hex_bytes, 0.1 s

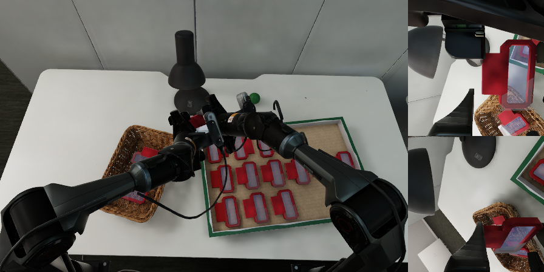R 17 682 391, -53 74 42, 36 64 -67, 70. L -33 676 361, 5 72 69, 35 64 -69, 89. Camera 889, 1 89 46, 100 -1 0

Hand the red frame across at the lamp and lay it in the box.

8638657F57A081877669F79B7ED80D7DA78568A1C6
